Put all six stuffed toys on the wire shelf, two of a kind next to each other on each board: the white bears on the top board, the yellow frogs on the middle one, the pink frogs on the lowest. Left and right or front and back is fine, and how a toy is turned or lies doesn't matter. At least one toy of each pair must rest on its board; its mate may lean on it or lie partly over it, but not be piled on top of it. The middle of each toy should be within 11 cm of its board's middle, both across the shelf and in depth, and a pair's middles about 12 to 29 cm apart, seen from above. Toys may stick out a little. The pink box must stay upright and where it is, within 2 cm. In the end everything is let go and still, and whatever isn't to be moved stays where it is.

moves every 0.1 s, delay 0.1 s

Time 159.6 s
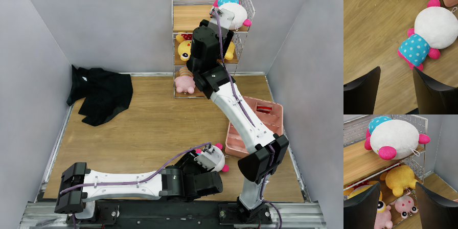C557 R537612402551497586586513450053 L517689317525554580583530454050

R496506500 L537551491501471468500
R497505501 L532537494502475470500
R499505502 L520517499504481478500
R499504502 L511504503505486484500
R499504502 L504495506506490491500
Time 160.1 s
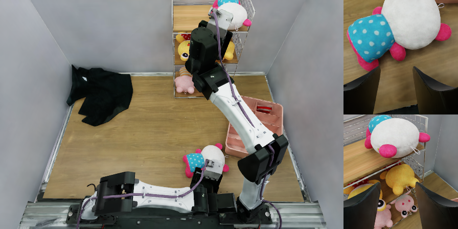C557 R537612402551497586585512450053 L528709312519552583597502476050

R499504502 L499492507506493495500
R499504502 L497493507506495499500
R498504502 L494495507506496502500
R499504502 L493496507506497503500
R499504502 L493496507506497503500
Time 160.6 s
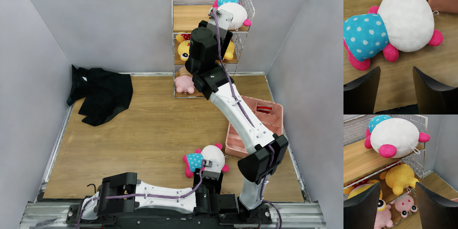C557 R537612402551497586585512450053 L530708312519551584598496480050

R499504502 L492497506506498504500
R499504502 L494497504505498503500
R499503502 L496498503503499502500
R499503502 L498499501
R499503501
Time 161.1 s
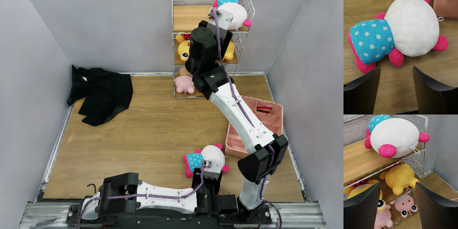C557 R537612402551497586585512450053 L528707314516547587598499482050

R499503501
R499502501
R499502501
R499502501
hold
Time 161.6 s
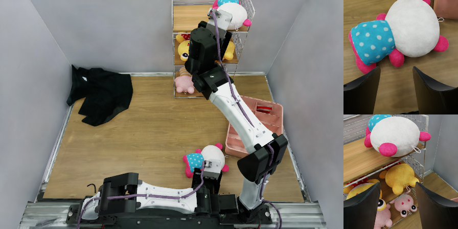C557 R536613402551498586586511449053 L528707314516547587598499482050

hold
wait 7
L500505500
L500509501
L500523505
L499537508499501501500
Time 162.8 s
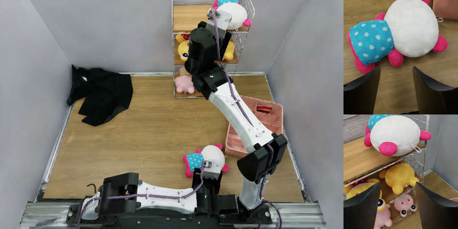C557 R536613402551498586586511449053 L528708314517546587598498482050

L501541514
L502541520
L504532520
L504523520
L503514513
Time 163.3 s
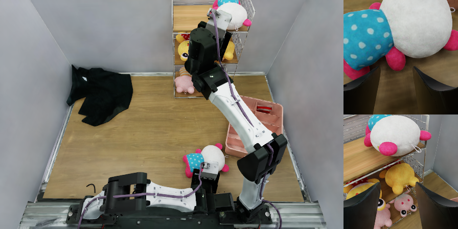C557 R536613402551498586586511449053 L529719318517546587598499481050

L502511507
L499511505
L497512504
L497512504
L496512504498500502500
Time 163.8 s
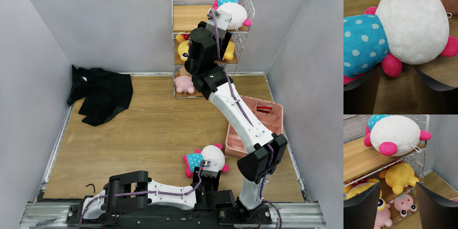C557 R536613402551498586586511449053 L530719318519546587598497480050

L496511504498500502495
L497508503499500502495
L499503502500500501490
L501500500500500500490
L501498500500500499490
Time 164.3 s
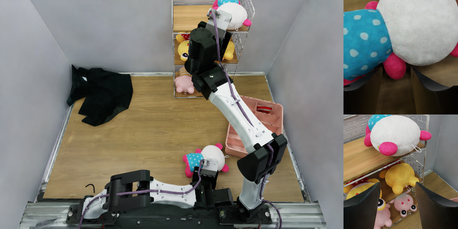C557 R536613402551498586586511449053 L529722320517547586598500480037

L501498500500500499490
L501498500500500499490
L501498500500500499490
L500498500500500500490
L500498500500500500490
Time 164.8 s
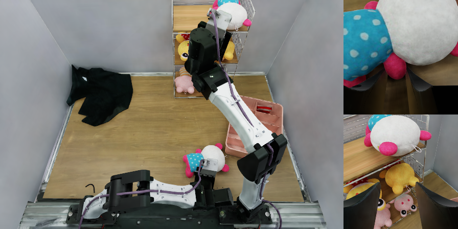C557 R536613402551498586586511449053 L529722319518547586598499480024

L500498500500500500490
L500498500500500500490
L500499500500500500490
L500498500500500500495
L500499500500500500495
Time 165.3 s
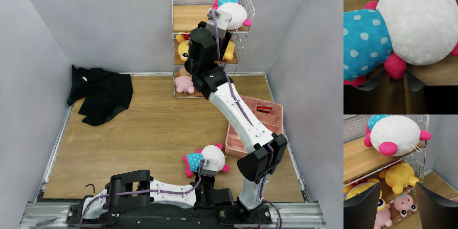C557 R536613402551498586586511449053 L529722319518547586598499480020

L500499500500500500495
L500499500500500500505
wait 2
L500496500500500500490
L500493500
L498483500
L497471501500501500490
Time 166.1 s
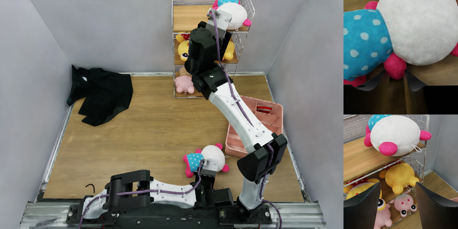C557 R536613402551498586586511449053 L529722319517548586598499480020

L485463507500505500490
L475457514499509499490
L463461531500515498490
L463467546500520496490
L471475562501526495490
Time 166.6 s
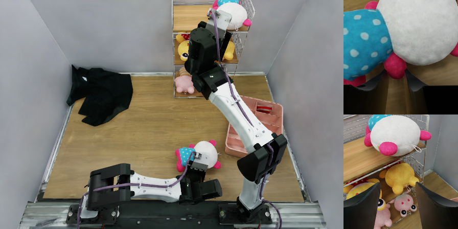C557 R536613402551498586586511449053 L514714327522552583596504471020

L482479572503531494490
L495479577505537492490
L503477578507541491490
L508476575508544491490
L511476573509546491490
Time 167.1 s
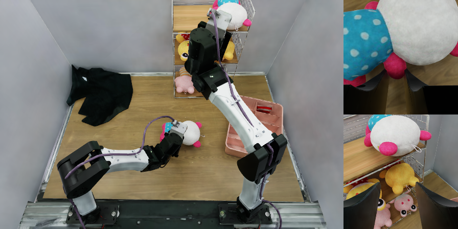C557 R536613402551498586586511449053 L498714359544555571584501446020

L512484567508548492490
L514490564508548492490
L515497545507543492490
L515504528506538493490
L517511507504528494490
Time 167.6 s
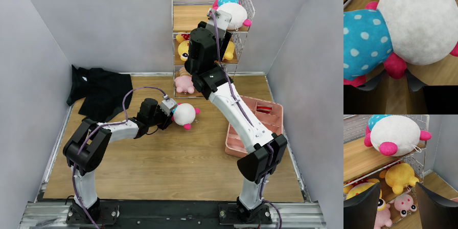C557 R536613402551498586586511449053 L493716386570551549558499418020

L520513497504521494490
L519507495504514494490
L516499500505510494490
L513498500503507495490
L512498500503506496490
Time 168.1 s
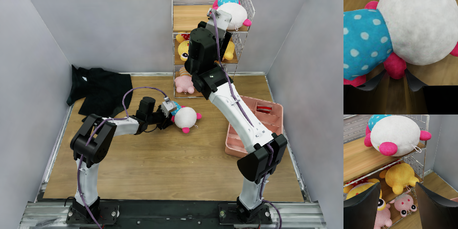C557 R536613402551498586586511449053 L496721385577550539546499411020

L511497500502505496490
L511496500502505496490
L510496500502505496490
L510496500502505496490
L509496501502504496490
L507496501502503497490
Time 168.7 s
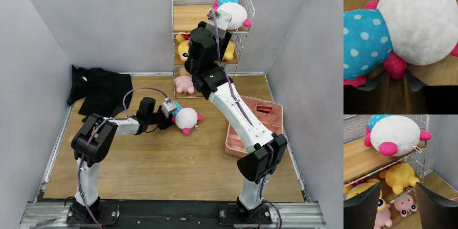C557 R536613402551498586586511449053 L497722385580548537543499410020

L505496501
L503496501
L502496502
L502496502
L501497502
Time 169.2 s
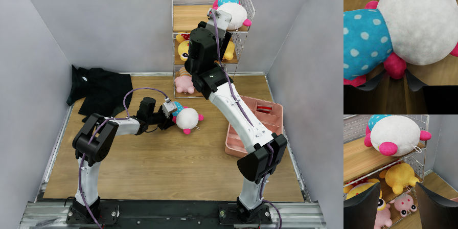C557 R536613402551498586586511449053 L498722385581546536541498409020

L501497502
L501498501
L501498501
L500498501
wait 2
L500499500500499500531
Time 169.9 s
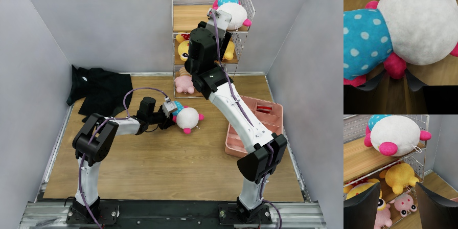C557 R536613402551498586586511449053 L498721385581546536541499409022

L500499500500499500531
L500499500500499500525
hold
hold
hold
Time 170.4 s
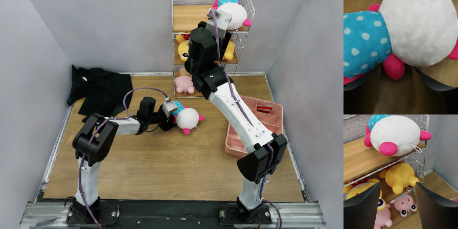C557 R536613402551498586586511449053 L499721386581545537541500409049

hold
R502500499 L497499499
R503500499 L495497498
R509500497498498500500 L490488495
R514498495498497500500 L484478492
R524498490497495500500 L483462489500496501505
R530499488495494500500 L484452487501493500505
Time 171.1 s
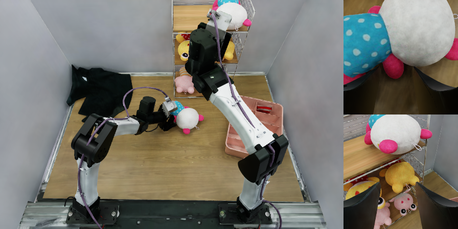C557 R537614401549499587587511452053 L498716384581545537542500409050

R542503485492492500500 L492455484505482499500
R547506483491490500500 L498465481506472497500
R550513480488487499500 L508481477507464495500
R549517478487485499500 L514486481510460493500
R545519476486483500500 L511487491513456491500
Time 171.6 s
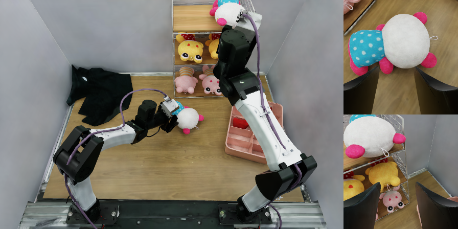C557 R557612392542505591590508458053 L502702375571538559562507422053

R541523475485482501500 L506487497515453489500
R536525475485482501500 L504490499515451487500
R533527476485482501500 L503502496514451487500
R524526480487484501500 L502512492512451488500
R518524483488485500500 L503507490513451488500
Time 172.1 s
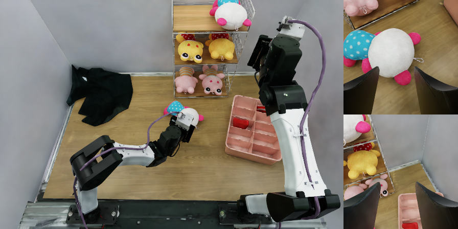C557 R576616381529517594595506470053 L513702367539520590590510458053

R510520487490487500500 L499498491512456487500
R508517489492489499500 L494496491511461488500
R505513492493492499500 L486498495507470492500
R504511495495494499500 L483502499504478495500
R502508497496495499500 L483505501502486499500
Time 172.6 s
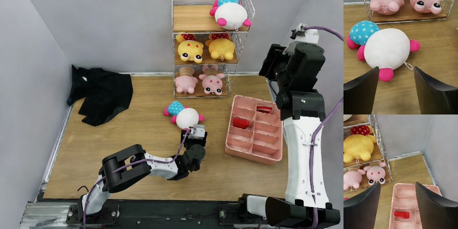C557 R580620376519524595598506480053 L517700363505505600600500495053

R503506499497497499500 L487506501500491500500
R504505499498498498500 L492508501500494501500
R504504499 L494509501499496502500
R505504499 L495510501499497503500
R505503499 L496509500499498503500
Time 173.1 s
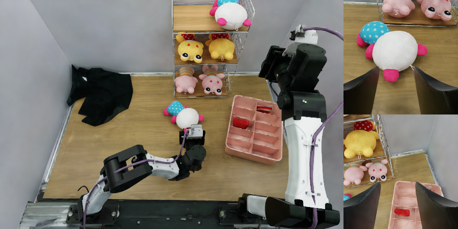C557 R580620376516525595598505482053 L515700363498504600600498502053

R505503500 L497507500499499503500
R503502500 L498504500
R501502500 L499502500
hold
hold
